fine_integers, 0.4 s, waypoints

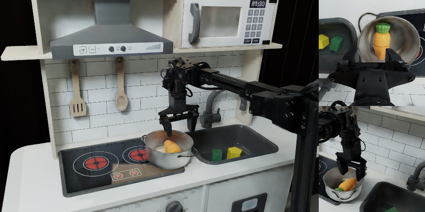R 335 24 86, 8 -13 -99, 15 98 -12, 52. Camera -194 333 385, 84 -40 -37, -42 -91 3
33518,2423,8620,2284,30413,-1880,5159

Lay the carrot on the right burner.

33440,4140,8665,2428,30432,-2083,5238
